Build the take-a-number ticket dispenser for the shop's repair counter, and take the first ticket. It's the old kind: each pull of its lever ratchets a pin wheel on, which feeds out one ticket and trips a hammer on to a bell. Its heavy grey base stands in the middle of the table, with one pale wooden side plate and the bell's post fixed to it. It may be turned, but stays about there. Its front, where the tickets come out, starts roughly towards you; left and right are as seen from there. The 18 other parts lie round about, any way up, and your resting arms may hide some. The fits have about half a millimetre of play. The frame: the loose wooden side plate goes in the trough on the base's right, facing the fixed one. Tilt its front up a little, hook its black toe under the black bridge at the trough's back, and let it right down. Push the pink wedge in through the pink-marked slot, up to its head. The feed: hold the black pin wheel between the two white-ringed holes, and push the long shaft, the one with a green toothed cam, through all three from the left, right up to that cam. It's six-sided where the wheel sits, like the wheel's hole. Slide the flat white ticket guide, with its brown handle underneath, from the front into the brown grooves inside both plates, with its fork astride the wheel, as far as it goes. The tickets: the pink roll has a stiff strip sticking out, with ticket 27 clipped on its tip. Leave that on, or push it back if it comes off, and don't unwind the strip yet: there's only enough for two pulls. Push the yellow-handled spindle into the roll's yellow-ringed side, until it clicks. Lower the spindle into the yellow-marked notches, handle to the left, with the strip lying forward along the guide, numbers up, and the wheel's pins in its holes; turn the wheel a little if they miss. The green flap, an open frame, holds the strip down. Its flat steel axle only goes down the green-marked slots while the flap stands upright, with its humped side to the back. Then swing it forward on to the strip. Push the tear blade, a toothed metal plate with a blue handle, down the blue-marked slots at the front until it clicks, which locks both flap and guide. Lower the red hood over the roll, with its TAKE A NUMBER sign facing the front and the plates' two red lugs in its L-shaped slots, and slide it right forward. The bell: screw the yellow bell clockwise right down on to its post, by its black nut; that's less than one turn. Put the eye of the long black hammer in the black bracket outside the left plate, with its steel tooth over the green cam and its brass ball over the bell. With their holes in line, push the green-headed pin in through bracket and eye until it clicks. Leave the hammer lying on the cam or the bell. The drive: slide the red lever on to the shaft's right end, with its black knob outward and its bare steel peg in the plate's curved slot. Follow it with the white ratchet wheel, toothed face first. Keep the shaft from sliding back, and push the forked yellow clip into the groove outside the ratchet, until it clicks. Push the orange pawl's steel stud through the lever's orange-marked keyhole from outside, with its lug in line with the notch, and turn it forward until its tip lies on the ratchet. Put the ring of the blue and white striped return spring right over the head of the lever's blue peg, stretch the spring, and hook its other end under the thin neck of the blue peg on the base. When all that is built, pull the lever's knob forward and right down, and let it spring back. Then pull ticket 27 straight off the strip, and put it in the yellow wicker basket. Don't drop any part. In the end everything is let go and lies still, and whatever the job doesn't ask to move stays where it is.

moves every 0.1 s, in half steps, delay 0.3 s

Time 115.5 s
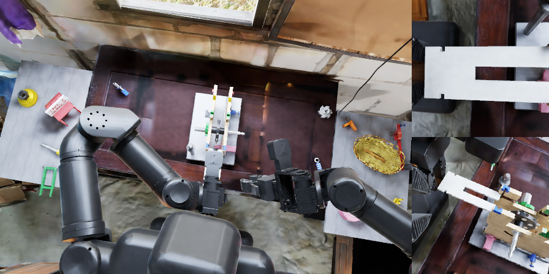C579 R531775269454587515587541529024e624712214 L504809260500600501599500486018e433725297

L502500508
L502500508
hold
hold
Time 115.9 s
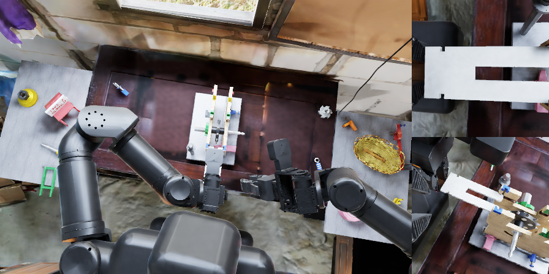C579 R531775269454587515587541529024e624712214 L504809261500600501599500487018e432725297

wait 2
L501498516
L504498530
L506500542
L506500540
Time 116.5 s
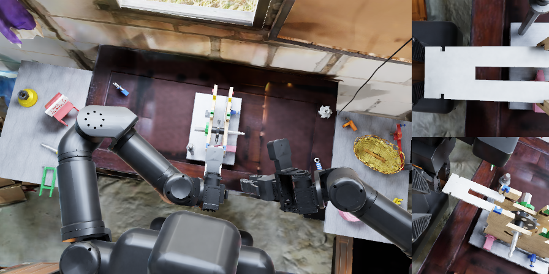C579 R531775269454587515587541529024e624712214 L504809262500600501599500486018e431725297

L505500542
L504500540
L506500538
L504498532
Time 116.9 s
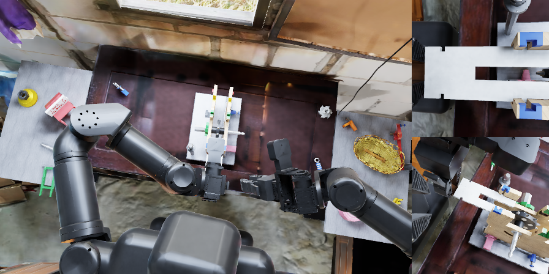C579 R531775269454587515587541529024e624712214 L505809269500600501599500486018e429723297

L504498528e491508498
L504500522e493512497
L504500518
L502500512
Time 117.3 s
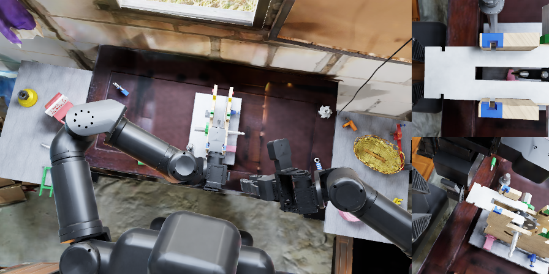C579 R531775269454587515587541529024e624712214 L506809276500600501599500486018e427722297

L500500510
L500500508
L500500508
L502500510
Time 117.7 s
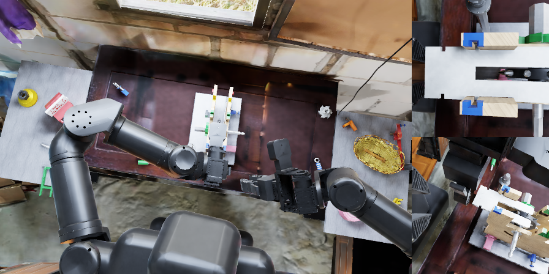C579 R531775269454587515587541529024e624712214 L507809279500600501599500487018e427723296

L502500510
L501500506
hold
hold
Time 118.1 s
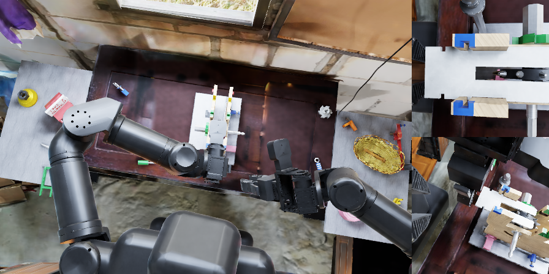C579 R531775269454587515587541529024e624712214 L507809281500600501599500487018e426723296

hold
L502500510
L502500518
L502500522
L503500514
L502500510
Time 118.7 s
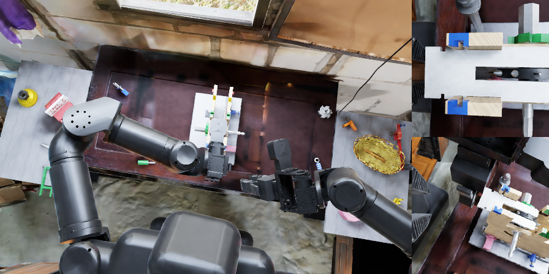C579 R531775269454587515587541529024e624712214 L507809283500600501599500486018e426722296

L502500510
L502500512
L502500510
L502500508e498512498
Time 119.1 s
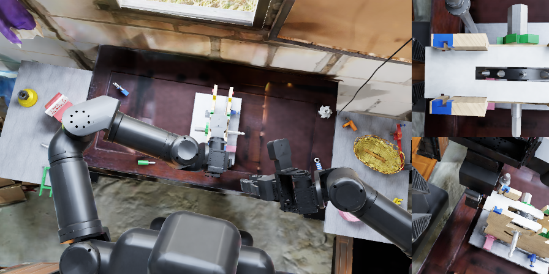C579 R531775269454587515587541529024e624712214 L508809285500600501599500487018e426722296

L502500508e498512498
L502500508
L499500504
hold
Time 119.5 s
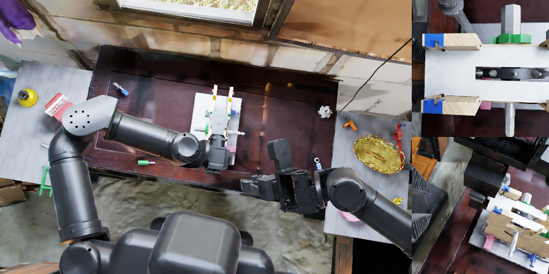C579 R531775269454587515587541529024e624712214 L508809287500600501599500486018e426722296

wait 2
L500500502500500502522
L500500502500500502522
L500500502500500500519
L500500498500500500508
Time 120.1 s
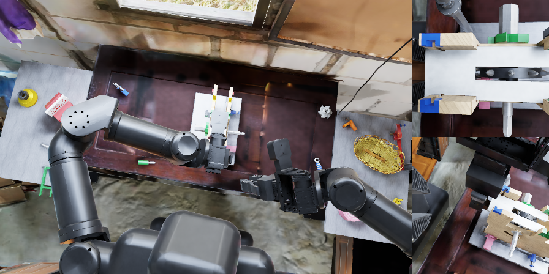C579 R531775269454587515587541529024e624712214 L508808288500600501599500486019e426723296

L500502498
L501502496
L501502496
L501502494
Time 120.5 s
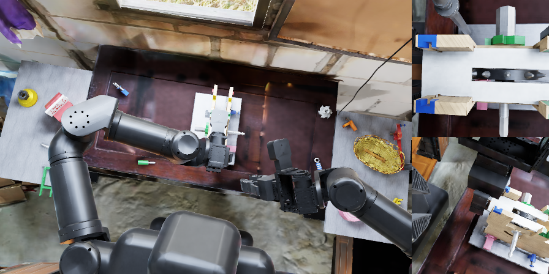C579 R531775269454587515587541529024e624712214 L508808289500600501599501487038e426723296

L501502494
L501502494
L501502494
L501502494
L499502496
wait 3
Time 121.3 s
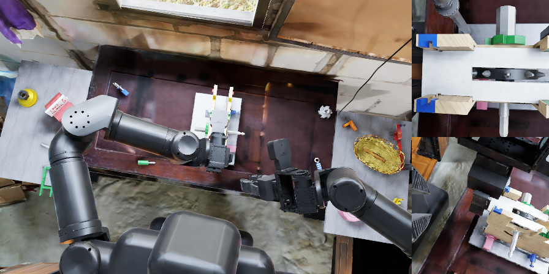C579 R531775269454587515587541529024e624712214 L508808289500600501599501487039e426723296

R512508498502506498540 L500490498500502500505
R525516495503514495540 L500480498500502500505
R558538486504530489540 L500462502
R583554479505544483540 L501452504
R598564470504554481533 L487440505502494500500
R601568467504556481523 L470434504502490500500
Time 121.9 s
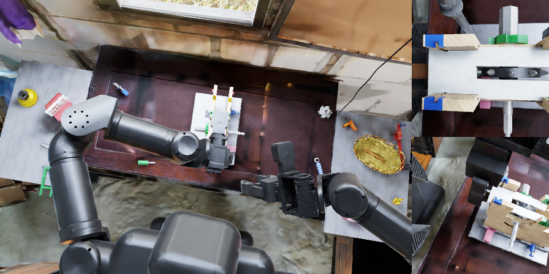C579 R537778269460589523591536520062e624713204 L508805287499600500599501486043e425721296

R605570464504558481511 L430438506506480499500
R605572464504558481500 L397446505508470498500
R604574460502558481500e483476455 L378460503508466498500
R604574460502558481500e496482489 L376470503508466498500
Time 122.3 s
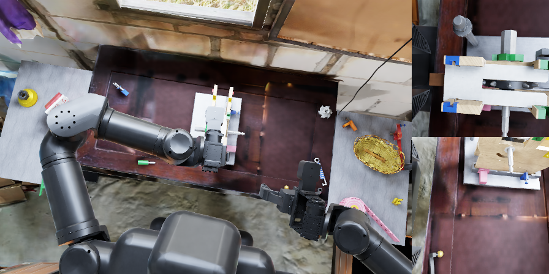C579 R557790266483591538597523488094e623713184 L503795288499600501600501492043e419717295

R605578456502558479500 L372484504506464499500
R606580458502558479500 L372492504506464499500
R604580458502558481500 L370500504506464501500
R606578460504558481500 L370506504506464501500
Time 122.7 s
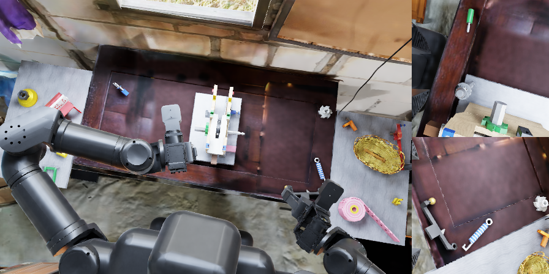C579 R580803261516588544585511449095e620711176 L479788289500600506599499516043e396714284

R601576463502554481500 L372514504506464499500
R598572468502550479500 L373520506506464499500
R585558476504544481500 L375530507506464499500
R573550479503538485500 L376536505506464499500
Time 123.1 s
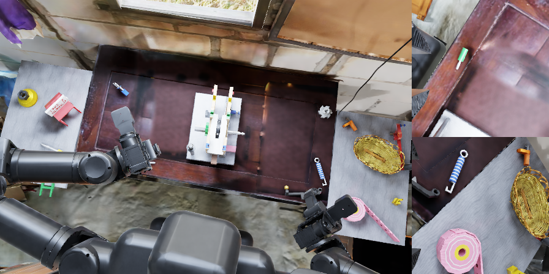C579 R603817254545582535557504418095e623720189 L453789290498599511592498540043e374716262

R558540482502528487500e490542531 L376544505504464499500
R547530490504522489500e489536517 L377548507504466499500
R531520492503516493500 L377554507504466501500e499512406
R520512496501510496500 L379558506504466501500e503510424
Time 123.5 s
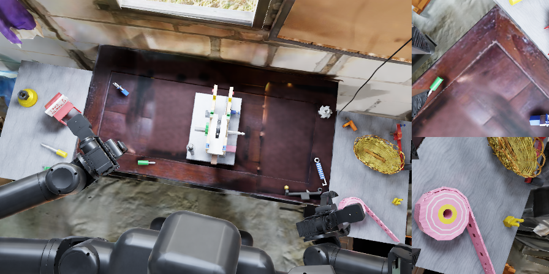C579 R621829249564574519528500404095e623731206 L425796292496599516577494563043e363719231

R508506500 L386562509504468499500
L384564510504468499500
L391566506504470499500
L401566506502474502500
